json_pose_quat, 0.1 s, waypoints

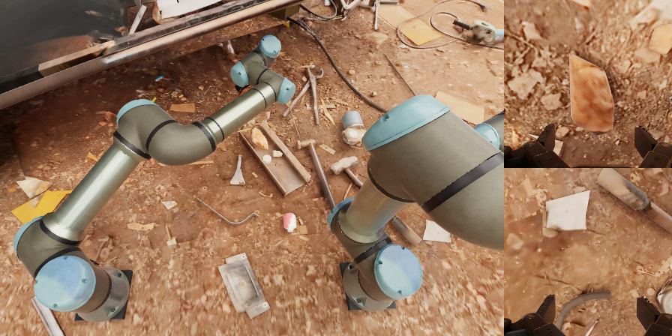R 298 -695 154, 1 0 -100, 39 92 1, 88. L 820 -55 62, 34 25 -90, -58 81 0, 86. Camera -126 -39 936, 52 -2 -86, -3 -100 0
{"right": {"position": [0.298, -0.695, 0.154], "rotation": [0.003, 0.200, 0.980, 0.003], "gripper": 0.088}, "left": {"position": [0.820, -0.055, 0.062], "rotation": [0.207, -0.297, 0.930, 0.068], "gripper": 0.086}}

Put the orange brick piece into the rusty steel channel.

{"right": {"position": [0.297, -0.695, 0.153], "rotation": [0.003, 0.200, 0.980, 0.002]}, "left": {"position": [0.820, -0.056, 0.034], "rotation": [0.206, -0.310, 0.925, 0.071], "gripper": 0.087}}
